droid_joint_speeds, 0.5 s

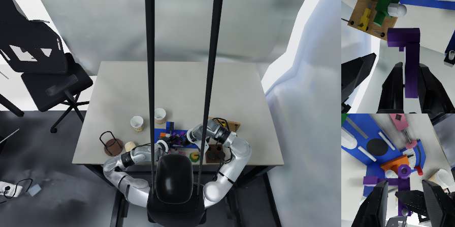R joints -113 -59 83 -4 -58 -69 2, 263 -37 168, 11 36 -93, -83 55 11, 34. L joints -49 58 -43 -39 70 -20 -47, 287 4 152, 67 -61 -43, 46 79 -40, 13. Camera -117 3 1061, 51 3 -86, 3 -100 -2

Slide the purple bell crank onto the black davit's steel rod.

[0.05, 0.02, 0.01, -0.03, -0.01, 0.07, 0.03, 0.57, 0.00, 0.00, 0.00, 0.01, 0.00, 0.00, 0.01, 1.00]
